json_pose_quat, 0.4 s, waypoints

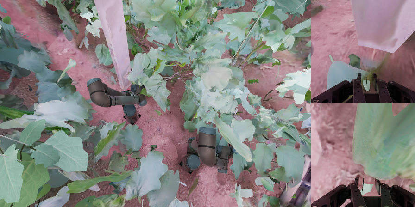R 275 -593 9, -1 -3 -100, 88 47 -2, 43. L 225 516 62, -14 52 -85, 96 27 1, 30. Camera -280 -187 1758, 29 24 -92, 64 -77 0
{"right": {"position": [0.275, -0.593, 0.009], "rotation": [0.004, 0.513, 0.858, -0.015], "gripper": 0.043}, "left": {"position": [0.225, 0.516, 0.062], "rotation": [0.219, -0.579, -0.767, -0.170], "gripper": 0.030}}

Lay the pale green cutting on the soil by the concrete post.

{"right": {"position": [0.274, -0.592, 0.005], "rotation": [0.003, 0.513, 0.858, -0.014], "gripper": 0.042}}
